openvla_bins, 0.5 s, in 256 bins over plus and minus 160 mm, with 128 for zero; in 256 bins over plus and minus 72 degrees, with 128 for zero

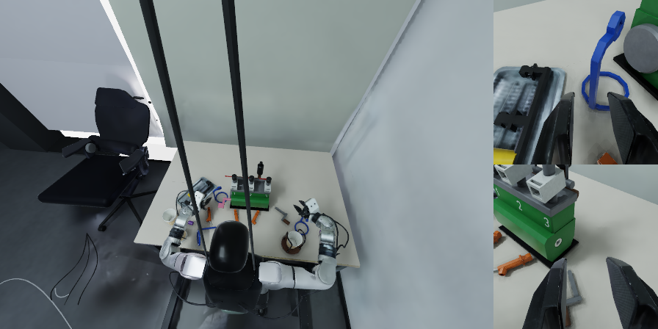R 249 195 904, -52 -38 76, 82 -47 32, 30. L -216 183 1049, 48 -36 80, 84 46 -29, 27. Camera 1026, 2 -63 -77

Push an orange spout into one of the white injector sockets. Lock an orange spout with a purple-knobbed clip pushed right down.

103 126 178 117 171 123 117 111 167 125 103 111 181 126
